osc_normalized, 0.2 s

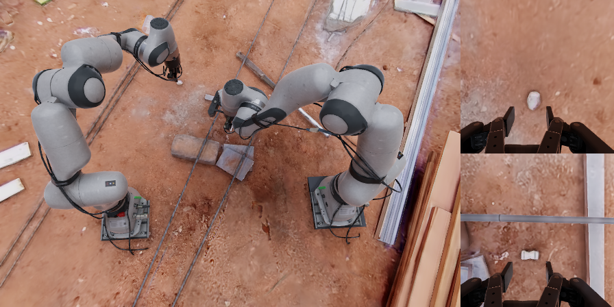R 356 -20 58, 4 2 -100, 91 -42 3, 52. L 617 241 78, -1 0 -100, 97 -24 -1, 50. Camera -167 15 1263, 29 -2 -96, -5 -100 0

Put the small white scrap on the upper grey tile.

[-0.002, 0.010, -0.020, 0.000, 0.000, 0.000, -0.17, 0.000, 0.000, 0.000, 0.000, 0.000, 0.000, -0.13]
